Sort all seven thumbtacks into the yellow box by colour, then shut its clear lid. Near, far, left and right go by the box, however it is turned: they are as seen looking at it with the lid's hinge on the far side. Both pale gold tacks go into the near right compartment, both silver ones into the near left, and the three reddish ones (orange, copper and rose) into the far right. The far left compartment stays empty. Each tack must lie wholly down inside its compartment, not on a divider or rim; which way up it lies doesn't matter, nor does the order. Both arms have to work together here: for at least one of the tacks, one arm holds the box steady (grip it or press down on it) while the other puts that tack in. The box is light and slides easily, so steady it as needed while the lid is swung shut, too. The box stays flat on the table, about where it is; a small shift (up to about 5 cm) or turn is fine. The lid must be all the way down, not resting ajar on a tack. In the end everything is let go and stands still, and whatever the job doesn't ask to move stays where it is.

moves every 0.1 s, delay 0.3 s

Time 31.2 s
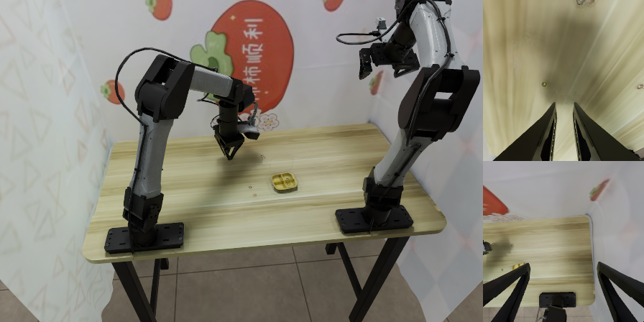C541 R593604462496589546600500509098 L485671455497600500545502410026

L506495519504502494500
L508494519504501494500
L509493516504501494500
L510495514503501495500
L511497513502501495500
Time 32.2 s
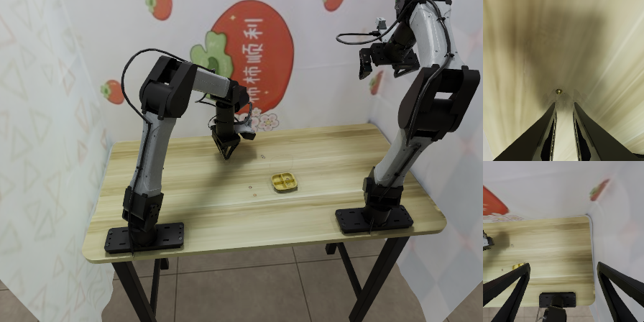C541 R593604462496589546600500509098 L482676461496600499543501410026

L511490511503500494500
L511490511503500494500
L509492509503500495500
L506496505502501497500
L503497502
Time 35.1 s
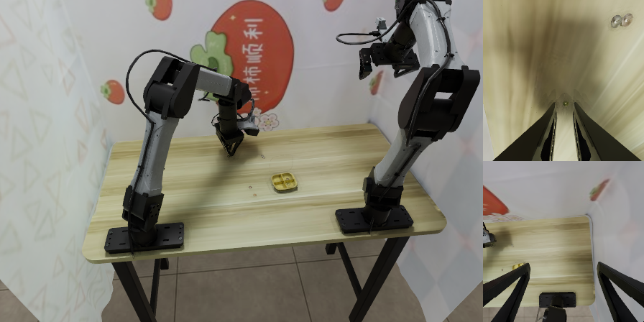C541 R593604462496589546600500509098 L486676465501600501542500409026

L498503498499500501474
L498503498499500501492
L498503498499500501492
L498503498499500501492
L499494500501500500492
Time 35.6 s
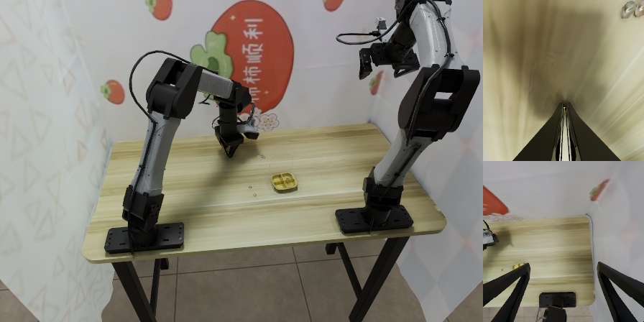C541 R593604462496589546600500509098 L486679465500600499542499409008

L501486502503500498492
L502478504505500497492
L503470505507499496492
L508460493509500497492
L512453479510500498492
L514459465510500500492
L516472456509501501492
L511483457507500503492
L509487460508499503492
L510487461509498503492
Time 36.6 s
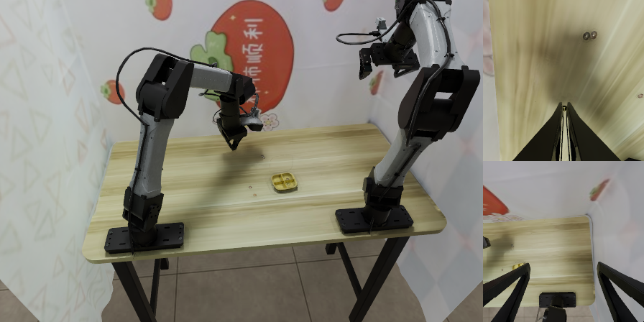C541 R593604462496589546600500509098 L490667459504600508541506409008

L510486461509498502492
L513487462510498502492
L514489464510497502492
L515491466510497502492
L519493470510497502492
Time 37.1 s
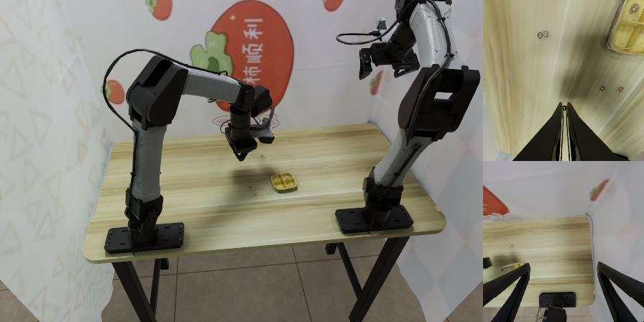C541 R593604462496589546600500509098 L496664442500599514537513408008

L524495474511497502492
L525496478511496502492
L531500487510496502492
L536502494511496502492
L536503498510497502492
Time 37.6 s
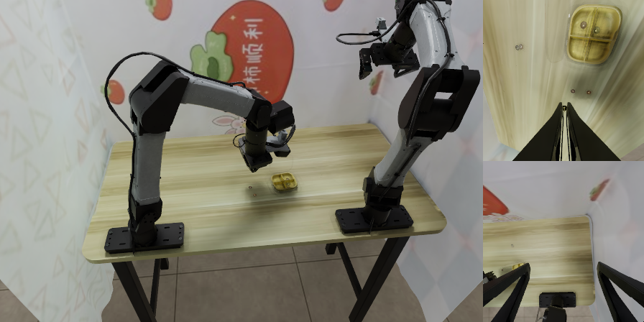C541 R593604462496589546600500509098 L507662428498597524534523409008

L536504499510498502492
L535503501510498502492
L531503501510499501492
L523501501509499501492
L517500504507499501492
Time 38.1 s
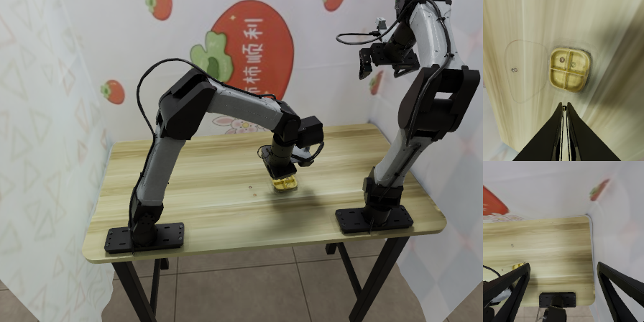C541 R593604462496589546600500509098 L522666425496595532534532411008

L514500506505499500492
L512502506504499500492
L509502505504499501492
L508501505504499501492
L506500504503499501492
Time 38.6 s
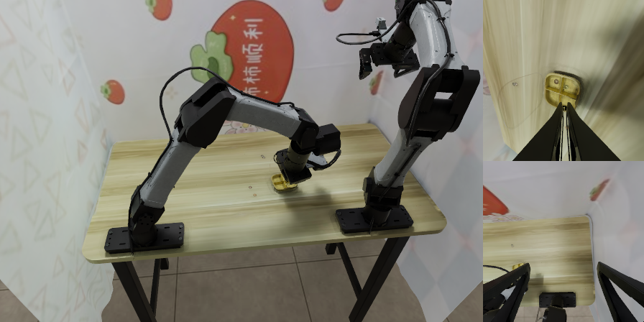C541 R593604462496589546600500509098 L531669426495593537534537413008

L503501503503499501492
L501502502503499502492
L499503501502499502492
L499501501503499502492
hold
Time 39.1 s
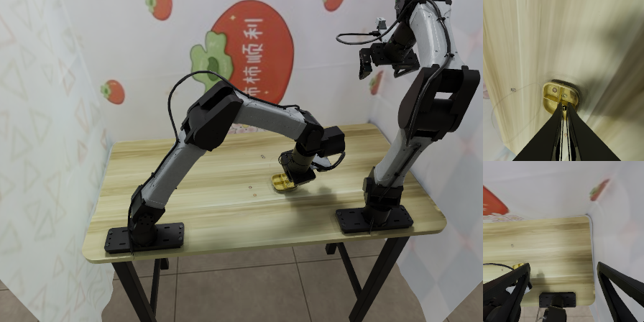C541 R593604462496589546600500509098 L534671427494593537534537413008

L500497501
L500497501
L500497501
L500497500
L501498499
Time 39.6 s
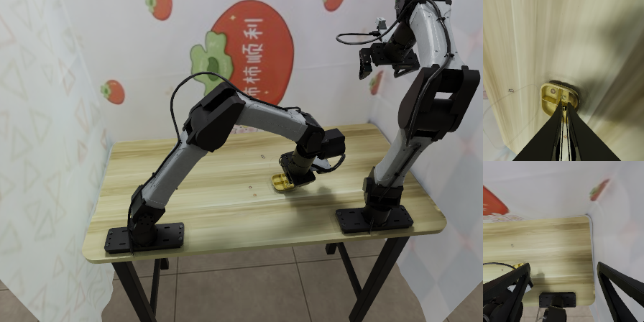C541 R593604462496589546600500509098 L534673427493592537533538413008

L501499499
hold
hold
hold
hold
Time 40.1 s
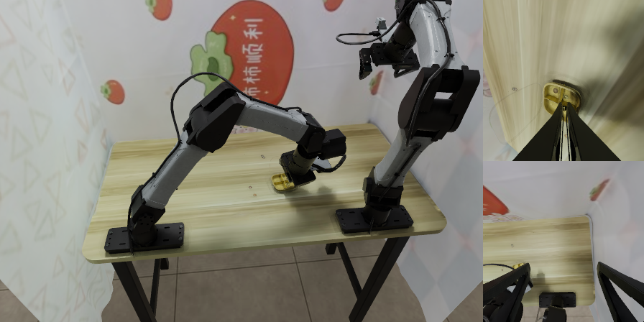C541 R593604462496589546600500509098 L534672428492591540534540415008

L499505498499501501492
L498509497499501502492
L498509497
L497507498
L497504498499501501514
L497502499499500501506
L497503499
L498503499
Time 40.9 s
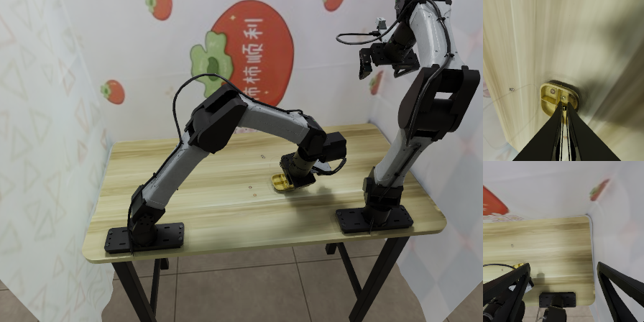C541 R593604462496589546600500509098 L534673427491591540533540415009

L498502499
L497502499
L497502499
L499495499500500499500
L501487500500500497500
L503476501501500494500
L505464501502500491500
L498457501499504491500
L490454501496507492500
L476462499491512495500
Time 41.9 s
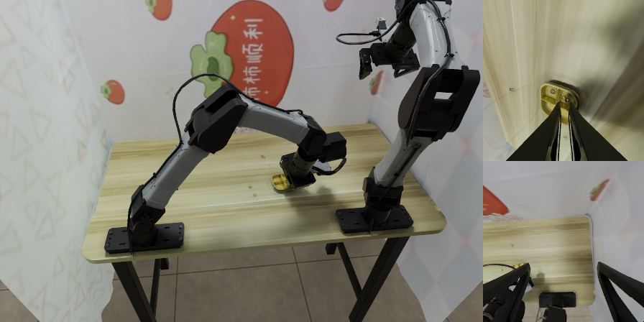C541 R593604462496589546600500509098 L534673427491591540533540415014

L464472501488514498500
L469481501490513499500
L470486499489514498500
L467489496488516497500
L473489498490514497500
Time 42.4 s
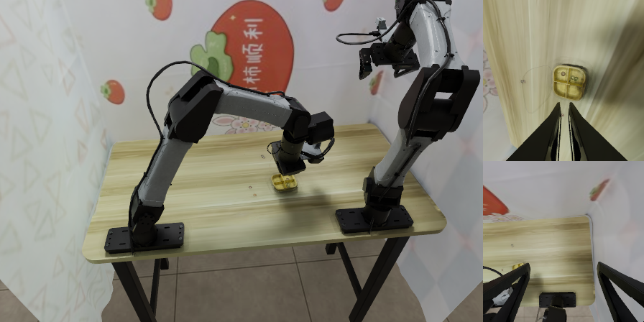C541 R593604462496589546600500509098 L526662427498594534527533409014

L473489499490515496512
L470493497488517496512
L475494497490514496506
L483502498491514495500
L488509496491514495500
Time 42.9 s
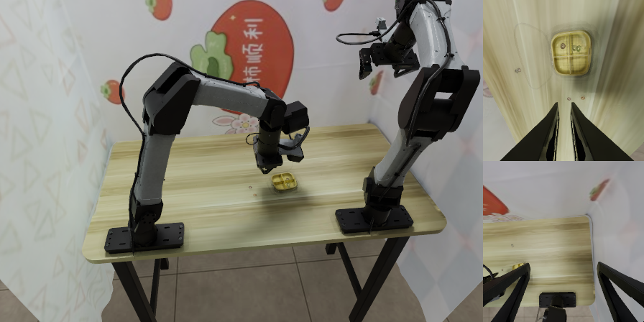C541 R593604462496589546600500509098 L512661428499598521513521403023

L488512496491513496500
L492511497493510495500
L497509498495508495500
L498508497495507496500
L499506498496505496500
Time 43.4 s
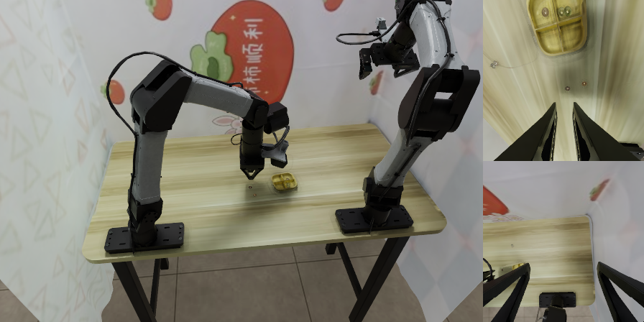C541 R593604462496589546600500509098 L503667427500600509500509400025

L499507499496504496500
L499508499496503497500
L499508499496502498500
L500509499496502499500
L500509499496501500500
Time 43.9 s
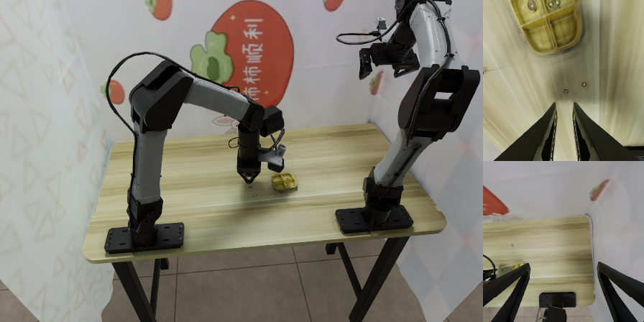C541 R593604462496589546600500509098 L502670427503600506494506400025

L501506499497501499500
L502503500498501498500
L503500501498501497500
L502499501498501497500
L502499501498501497500
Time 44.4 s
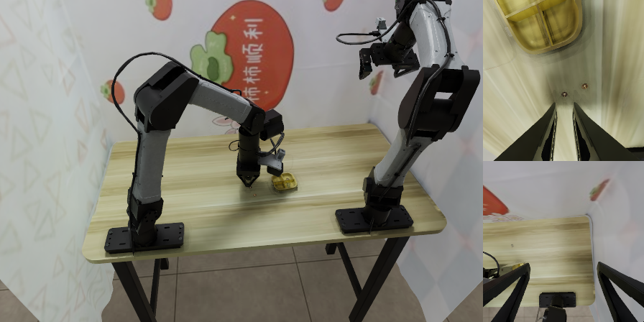C541 R593604462496589546600500509098 L502674427500600503492503400025

L503499501498500497500
L502499501499500497500
L502499500
hold
hold
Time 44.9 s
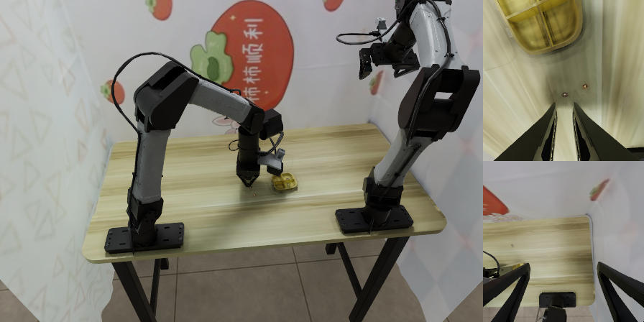C541 R593604462496589546600500509098 L502674427502600502492502400025

hold
hold
hold
hold
hold
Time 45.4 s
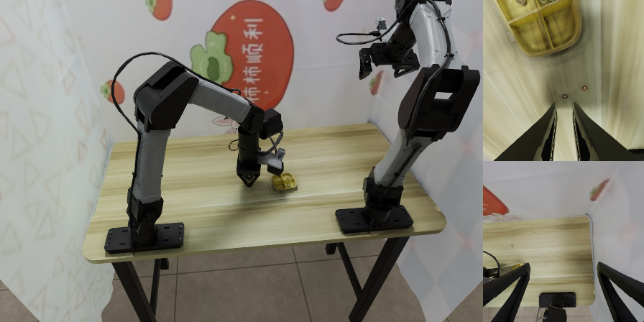C541 R593604462496589546600500509098 L502674427503600501492502400025

hold
L505503500500501501500
L509508500499502502500
L509507501
L508506502
L509501503
L509499503
L509499503
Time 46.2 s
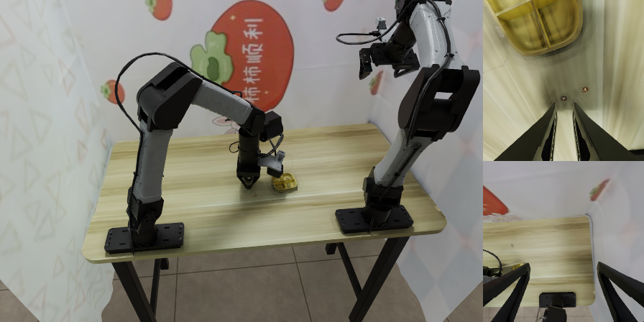C541 R593604462496589546600500509098 L502676427501600500492500400025

L508499502
L506500501
L503501499
L500506498499501502500
L498510497498500503500
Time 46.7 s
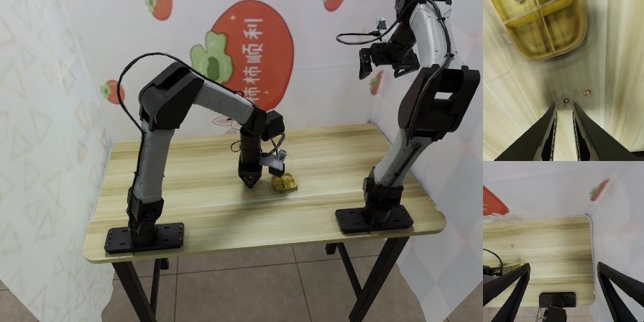C541 R593604462496589546600500509098 L503676428502600500492501400025

L497510497498500503500
L497508498
L498504499499500501474
L499502499500500501474
L499502499500500501493
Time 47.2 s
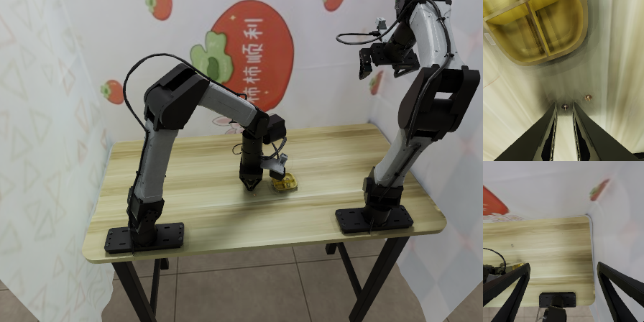C541 R593604462496589546600500509098 L503679427499600499491499400025

L499502499500500501492
L499502499500500501492
L501494501501500498492
L503486502503500496492
L505477504505500494492
L507469505506500492492
L517462504511494493492
L526461503514488495492
L535469498517482497492
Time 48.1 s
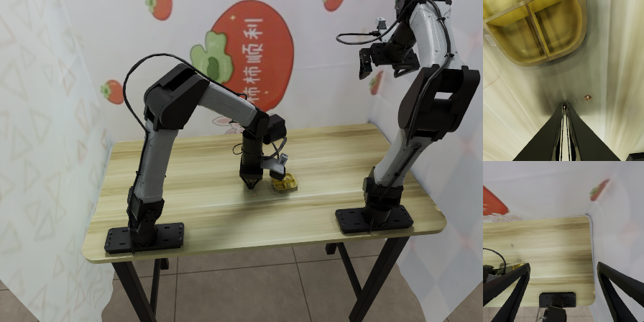C541 R593604462496589546600500509098 L504677427500600499490500400008

L536477496518477498492
L535487502518474499492
L534496510517472501492
L527500523517472502492
L521498529516475500492
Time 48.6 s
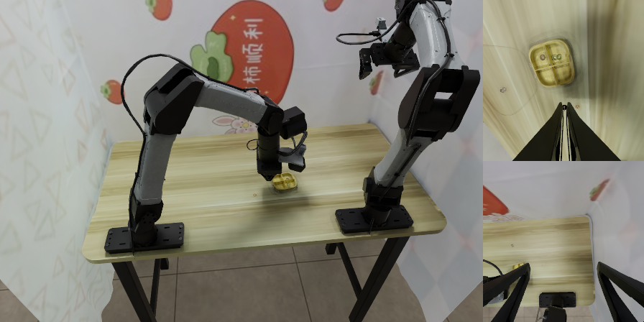C541 R593604462496589546600500509098 L519666424506599516500516401008

L514496529515479499492
L507494522512485499492
L504498518510488500492
L503502515508491501492
L503505513507492501492
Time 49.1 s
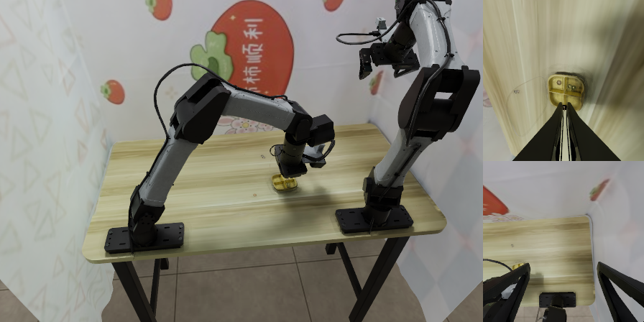C541 R593604462496589546600500509098 L531668429499595531524531408008

L501505511506493501492
L501503511505494500492
L501500509505495500492
L499501507504496501492
L497503506503496502492
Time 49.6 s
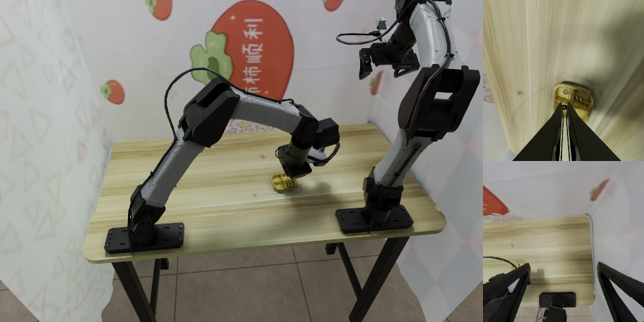C541 R593604462496589546600500509098 L533670433495593536531536412008

L496504505503497502492
L497502505503497501492
L497499505503497501492
L496498505503497501492
L497498505503497501492
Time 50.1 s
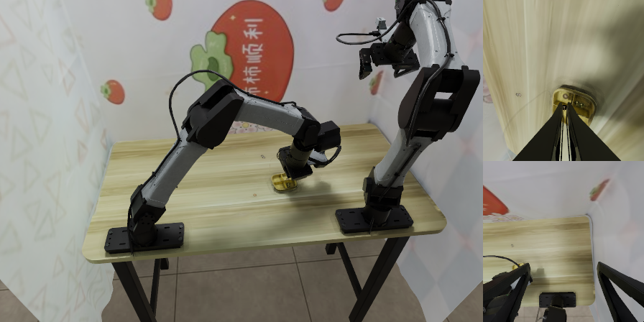C541 R593604462496589546600500509098 L533672433494593537532537413008

L497498505503497500492
L497498505503497500492
L497498504503498501492
L497499503
L499499502
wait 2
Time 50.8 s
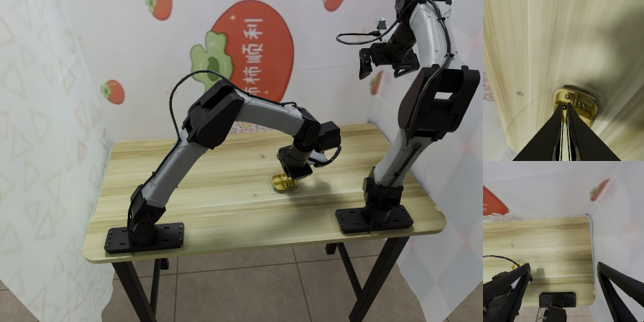C541 R593604462496589546600500509098 L533672434493592539533539414008

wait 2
L499502503
L498505506499499500492
L497508505499499502492
L496511502498499503492
L497508503
L498504503
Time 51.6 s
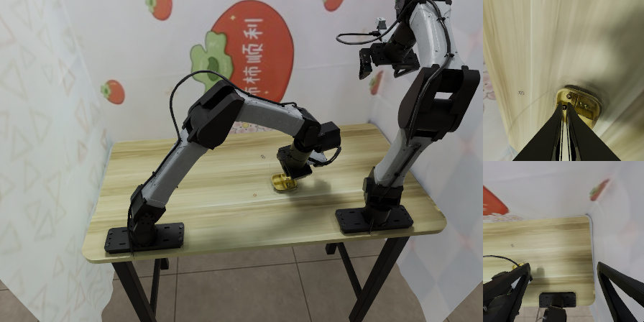C541 R593604462496589546600500509098 L532673435491591540533540415008

L499500503
L499499503
L498500503500499499514
L498500503500499499506
L497500503
L497500502
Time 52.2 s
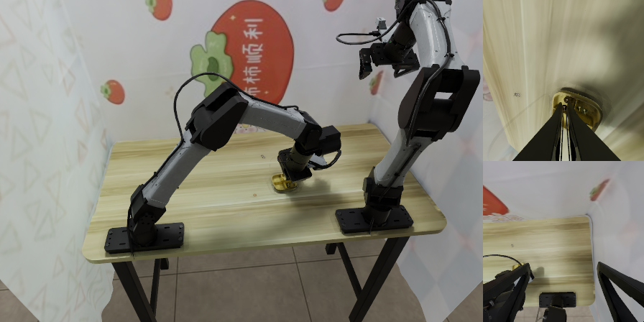C541 R593604462496589546600500509098 L532675435490592539533540414009

L498500501
hold
hold
L501491500500500498500
L503481500501500495500
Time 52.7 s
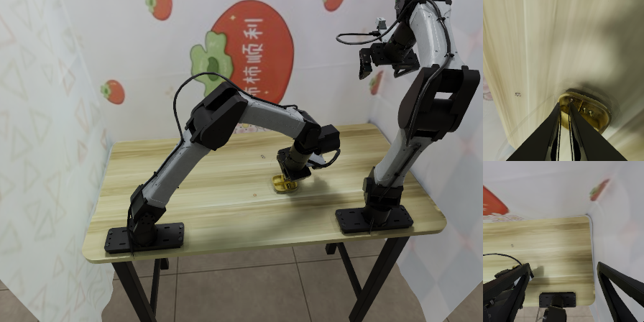C541 R593604462496589546600500509098 L532675436489591539533540415014

L506469497502500493500
L508458493503500490500
L499461485499502490500
L487471478493503492500
L475484470487505495500
L471492468483507495500
L473494470483508495500
L473499476483508494500
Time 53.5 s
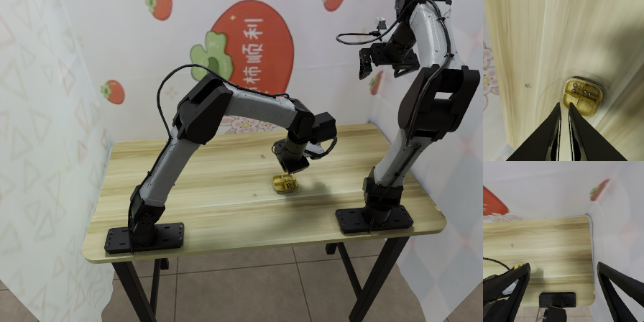C541 R593604462496589546600500509098 L529665433496593538537536414014

L474505478483508494500
L474509479484509495500
L483506483487508495500
L488504486490507495507
L492503489492506494507
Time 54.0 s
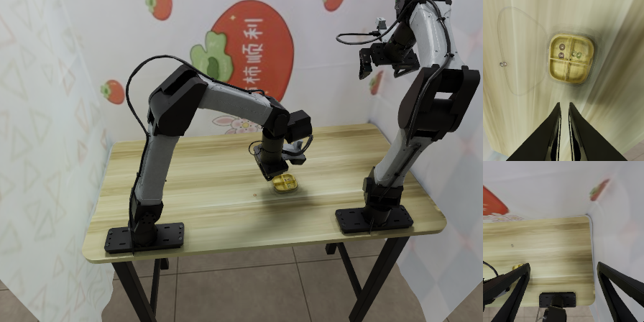C541 R593604462496589546600500509098 L515667424499598519534518408014

L491503490493506495500
L492502491494505496500
L495500492495505496500
L496499493496505496500
L498498495497504495500
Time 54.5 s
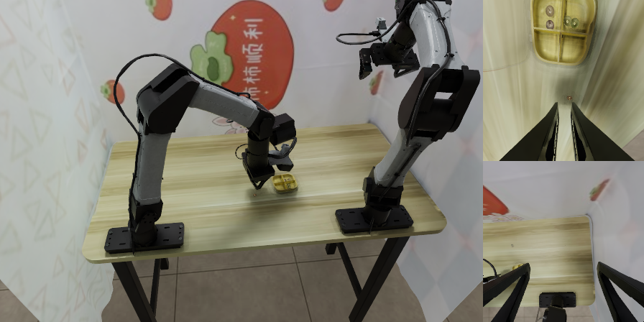C541 R593604462496589546600500509098 L507671421501600508530507405020

L501500496497504497500
L503501496497503498500
L504503497497503498500
L504502497497503498500
L504502497498503499500
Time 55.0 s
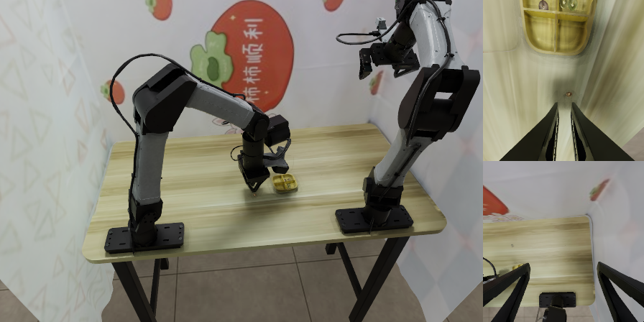C541 R593604462496589546600500509098 L505673420502600504529503404020

L504503497498503499500
L504502497498503499500
L504502497498503499500
L504502497498503499500
L504502497498502499500
L504501498
